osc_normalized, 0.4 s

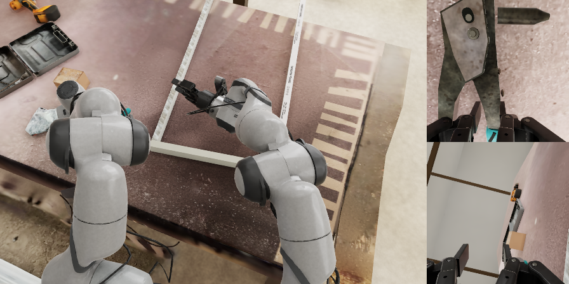R 755 228 192, 44 90 0, 21 -10 -97, 50. L 618 541 46, 25 9 -96, 29 94 17, 28. Camera -115 -31 1220, 53 7 -85, 14 -99 0

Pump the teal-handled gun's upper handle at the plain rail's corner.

[0.000, 0.000, 0.000, 0.000, 0.000, 0.000, -0.13, -0.001, -0.004, -0.102, 0.000, 0.000, 0.000, 0.99]
